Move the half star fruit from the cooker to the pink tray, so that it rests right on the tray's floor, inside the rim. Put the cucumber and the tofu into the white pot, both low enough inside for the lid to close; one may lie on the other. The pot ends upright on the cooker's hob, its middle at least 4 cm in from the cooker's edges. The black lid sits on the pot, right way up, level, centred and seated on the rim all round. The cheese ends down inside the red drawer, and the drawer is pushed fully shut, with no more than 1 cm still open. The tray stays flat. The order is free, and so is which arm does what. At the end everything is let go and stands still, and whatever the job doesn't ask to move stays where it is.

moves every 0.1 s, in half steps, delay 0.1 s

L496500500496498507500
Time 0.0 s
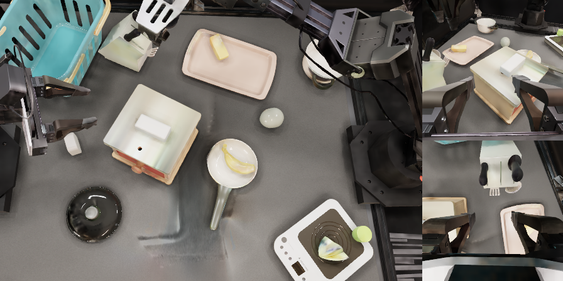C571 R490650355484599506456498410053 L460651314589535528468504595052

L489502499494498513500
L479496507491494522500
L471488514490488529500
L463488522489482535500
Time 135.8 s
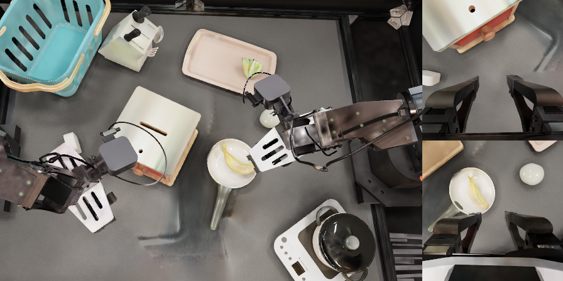C571 R544663300491598516416501446033 L466668279522596516442500581036

done
